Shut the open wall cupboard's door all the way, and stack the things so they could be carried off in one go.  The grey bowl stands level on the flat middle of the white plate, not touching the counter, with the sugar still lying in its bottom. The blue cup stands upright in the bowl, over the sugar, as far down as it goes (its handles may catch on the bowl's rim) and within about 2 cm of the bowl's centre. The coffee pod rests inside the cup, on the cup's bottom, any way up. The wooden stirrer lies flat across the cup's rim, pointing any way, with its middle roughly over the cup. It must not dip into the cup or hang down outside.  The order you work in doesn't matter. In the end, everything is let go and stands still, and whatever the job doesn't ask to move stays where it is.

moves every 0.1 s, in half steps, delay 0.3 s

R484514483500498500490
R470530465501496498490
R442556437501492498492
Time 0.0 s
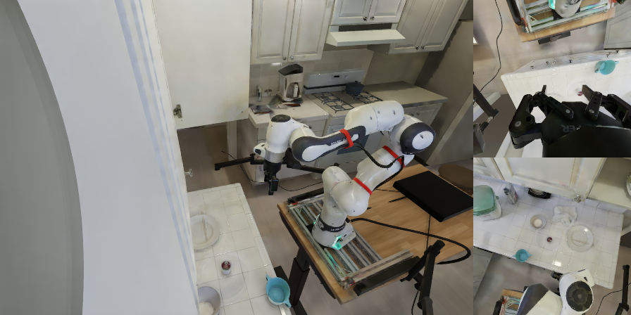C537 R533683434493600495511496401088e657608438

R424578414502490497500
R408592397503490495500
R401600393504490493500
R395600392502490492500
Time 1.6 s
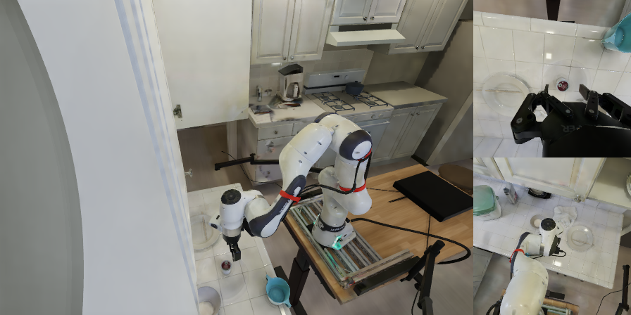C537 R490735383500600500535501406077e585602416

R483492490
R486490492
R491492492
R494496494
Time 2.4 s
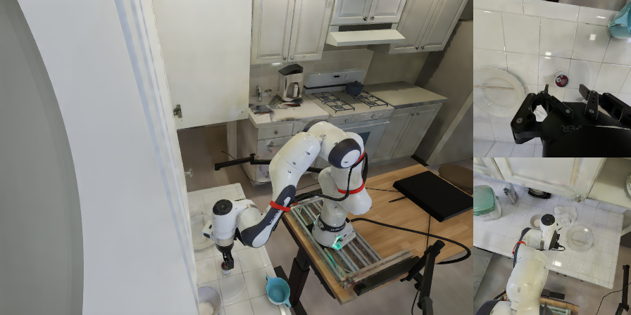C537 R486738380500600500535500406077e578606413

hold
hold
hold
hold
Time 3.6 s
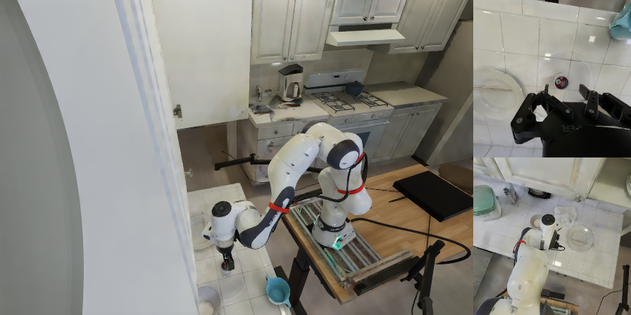C537 R487743380502600500536500407077e575608412

R486516496
R487500494497500505500
R489496495497500505500
R492498498499500506500
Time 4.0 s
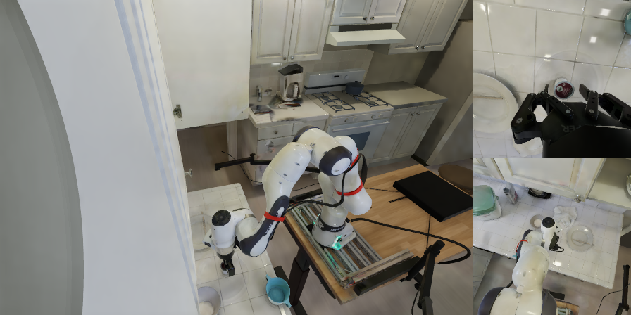C537 R487752380503600501536500407077e570611410

R496500500500500504460
R500500500500500504460
R503502502499500502460
R506502501500500500460
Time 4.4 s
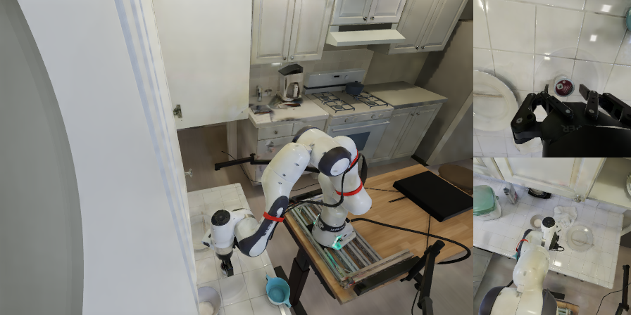C537 R485751379501600500536500407075e570611410

R508502502500500500460
R505502503500500500460
R505502503500500500460
R505502503500500500460
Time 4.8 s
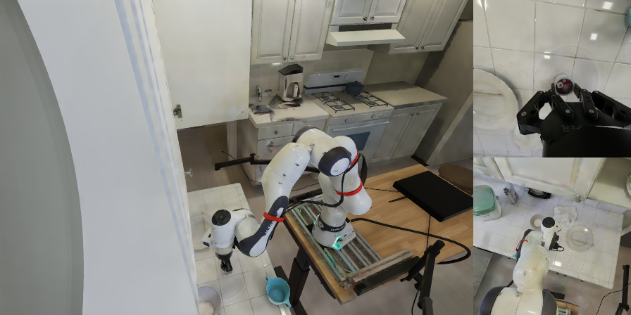C537 R485751379500600500536500407050e570611410

R505502503
R505502503
R505502503
R505502503
R508476502501498498490
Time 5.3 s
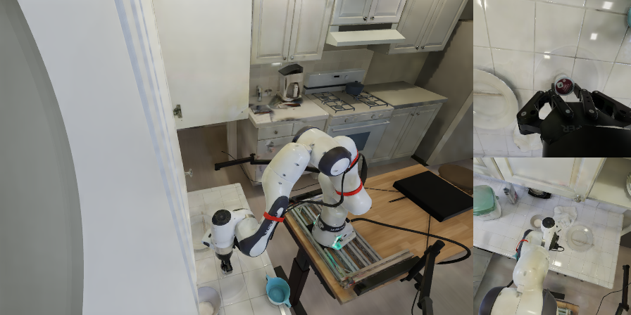C537 R485751379500600500536500407050e570611410

R509450501501494498490
R526408492501486498490
R544370485501480498490
R582364468501476498490
R615374457503474499490
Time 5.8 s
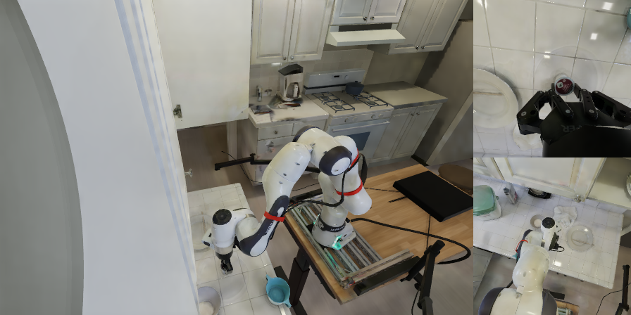C537 R485750379500600499537499407050e572610410

R646414448504474500490
R661446443505474499490
R665470444505476499490
R661480446505480499490
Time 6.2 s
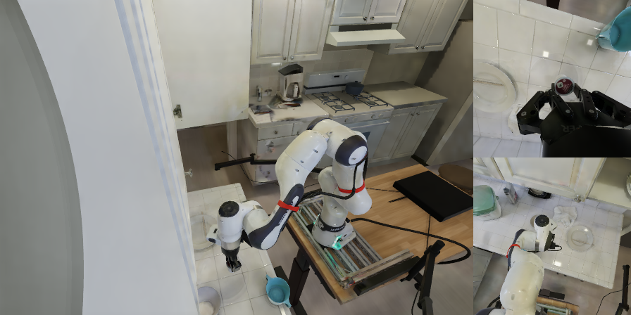C537 R497732371500600497549498413050e585602414

R654486446503482502490
R646488444502484504490
R622490453501488505490
R599492460500492504490
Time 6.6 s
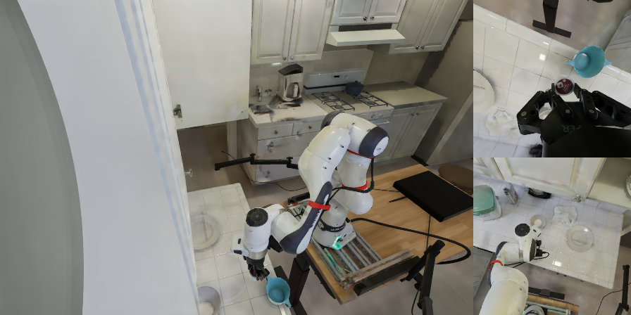C537 R518731361502600499559498419050e597598416

R558490477
R526488488
R506486494
R499484495499506502490
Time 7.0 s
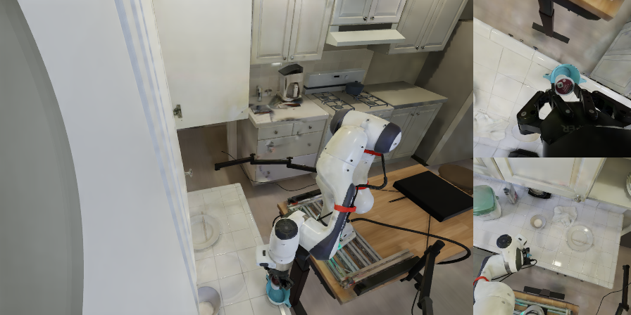C537 R537732354501600501567500425050e606596418

R497484493499506502490
R497484493499506502490
R499486495
R500490496
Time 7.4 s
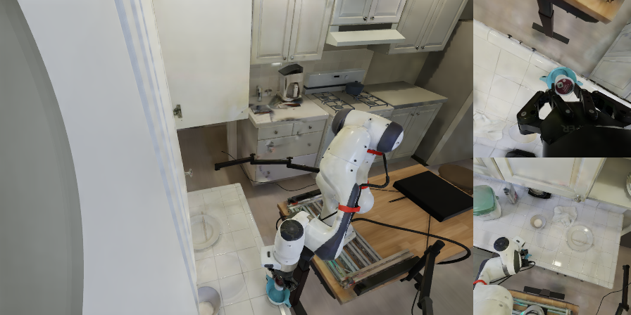C537 R540732354501600501567500426050e607596418

R502494497
hold
hold
hold
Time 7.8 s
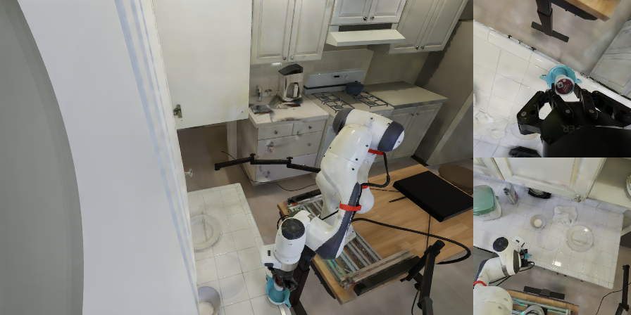C537 R539731353499600500565500424050e608596419

hold
hold
hold
hold
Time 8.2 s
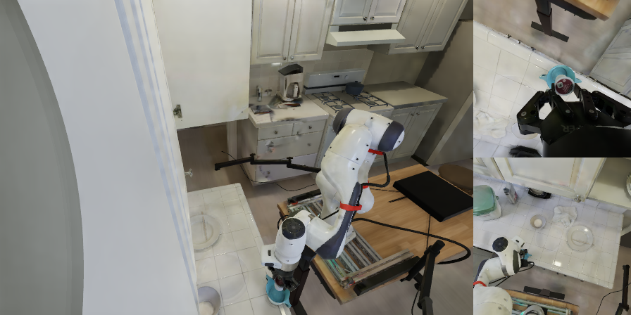C537 R539731353499600500565500424050e609596419

hold
hold
hold
R498522499
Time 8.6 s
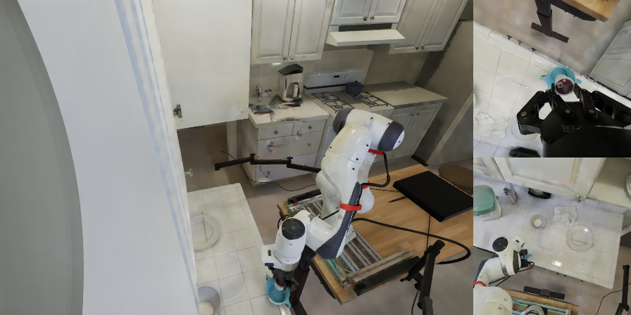C537 R540731353500600500565500424050e608596419

R498546499
R498572499
R495594497
R494602499
R493602500
R491574499
R491548499
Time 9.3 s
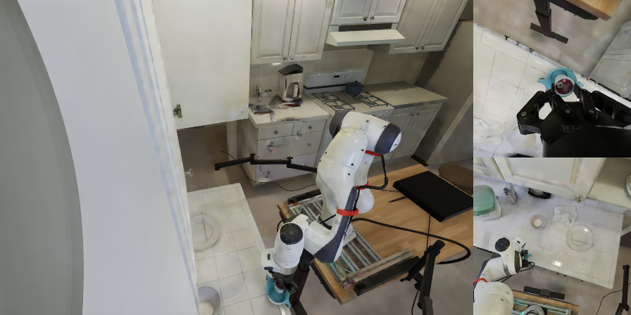C537 R540738353501600500565499424050e604597416

R491524499
R489510498
R488506497
R488506497
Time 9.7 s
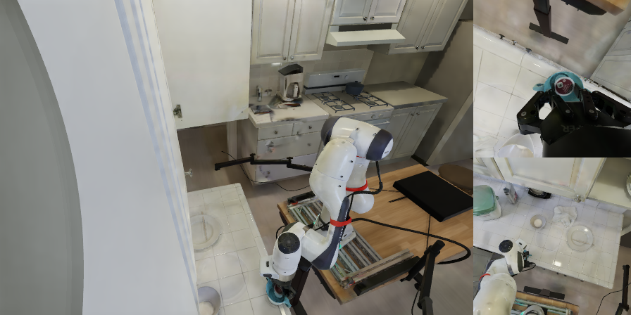C537 R541748353503600501565499424050e596599411

R491508499498498503514
R496508502499500502507
R498508503500500500507
R501504503
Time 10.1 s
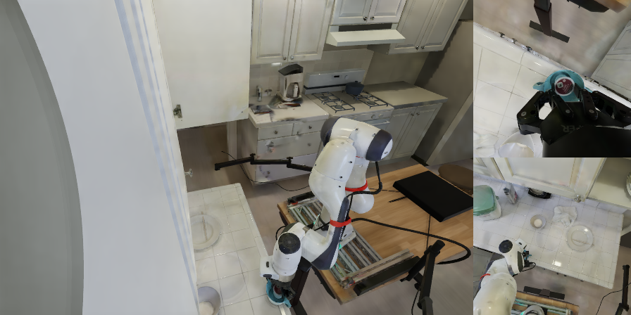C537 R539748352500600500565500424050e595600410

hold
hold
hold
hold
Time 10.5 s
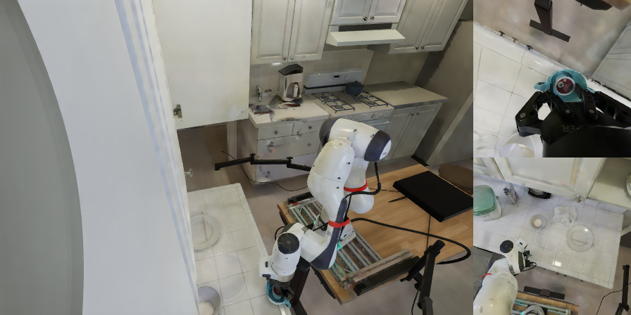C537 R539749353500600500565500424057e594600410

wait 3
R502470501
R502440501
R496392507500492500479
R491350515501486498479
R456376553499472497482
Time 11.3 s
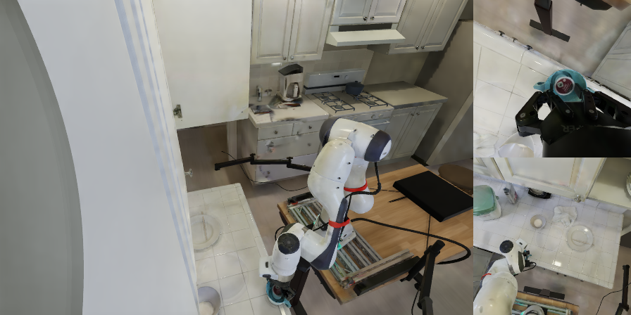C537 R539748353500600500565500424057e596599411

R424420587498460496491
R401472617499456495500
R389506629500454493500
R383520628500452493500
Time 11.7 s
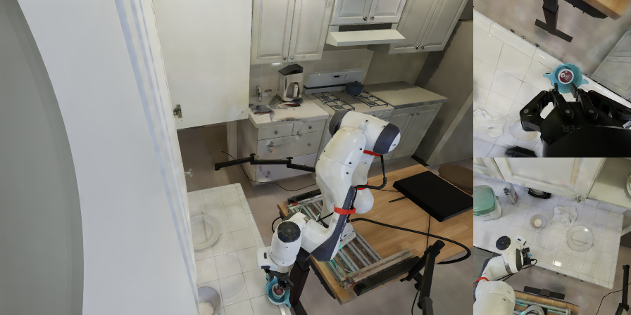C537 R532731357497600501573502432036e604597418

R376522619500448493500
R370524613500448496500
R365526610500448496500
R363528611499448497500
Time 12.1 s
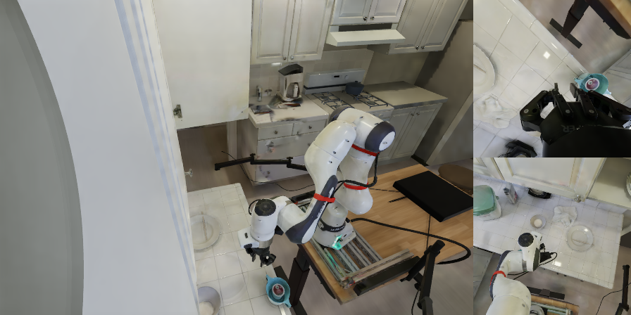C537 R515732379499600500586501449036e601597421

R360530611499448497500
R358530610499448497500
R358530610498450496500
R357532608498450496500
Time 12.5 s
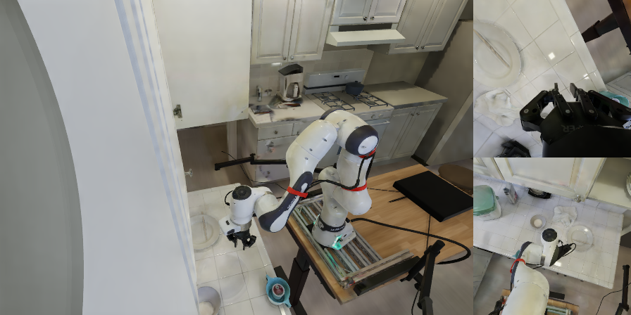C537 R499734396499600501595501469036e592599421

R359532609497448493500
R361536605497448493500
R362542604497448493500
R379544583495456492500
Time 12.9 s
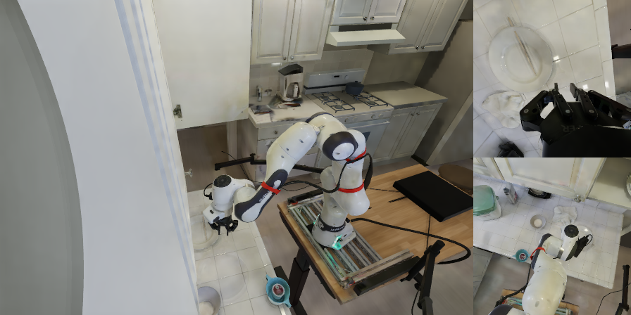C537 R480737415498600502600502493036e578605422

R396548563495464492500
R430536527494476494500
R455522501493484496500
R474508484493490496500
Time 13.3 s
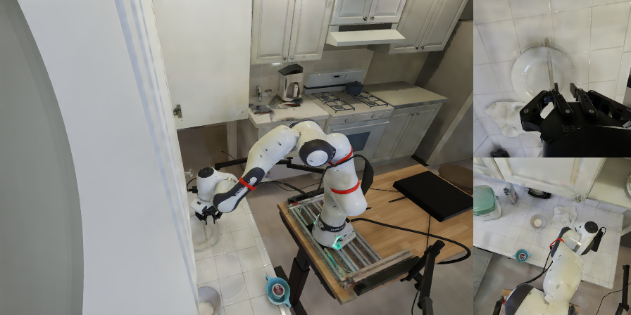C537 R461743436499600503598501517036e563614425

R485498479493492496500
R491496480493494496500
R493496484493494496500
R494500487495496497500
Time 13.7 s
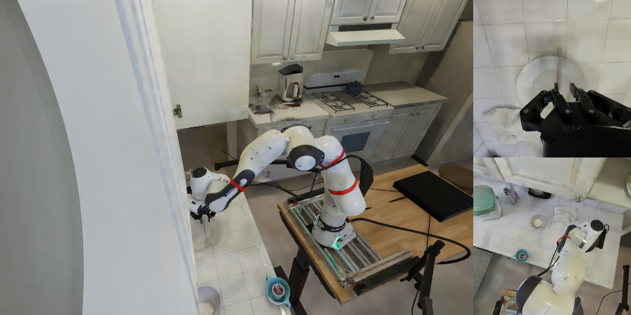C537 R456746438499600503598500522036e558618427

R495502492
R498504496
hold
hold
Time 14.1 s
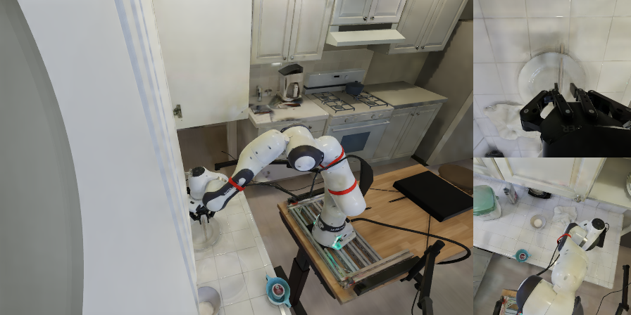C537 R455745436500600500597500524036e557619426

hold
hold
hold
R500520500
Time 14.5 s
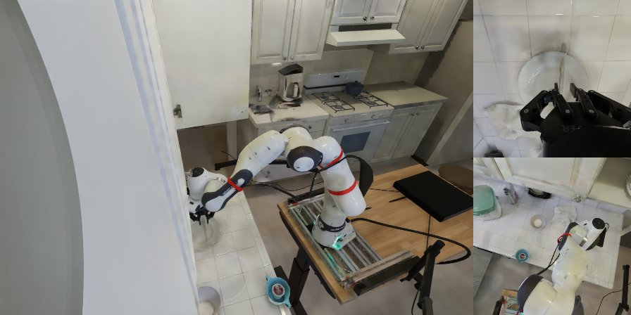C537 R455746436501600500597499524036e556620426

R498542499500504500500
R496564500
R488576500
R483560501
R483536501501502505500
R483516501501502505500
R486502501500502507500
